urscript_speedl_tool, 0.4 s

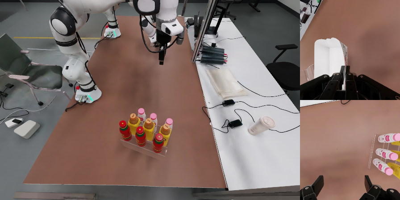R 72 465 631, 4 100 -1, -19 0 -98, 85. L 115 807 1340, 46 82 35, -50 56 -66, 2. Camera 930, 0 80 59, 100 0 0

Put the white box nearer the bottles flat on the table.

speedl(in_tool([0.000, 0.000, 0.000, 0.00, 0.00, 0.00]), a=5) # right
rq_move(2) # right
speedl(in_tool([0.020, 0.089, -0.012, -0.10, 0.39, 0.56]), a=5) # left
rq_move(255) # left
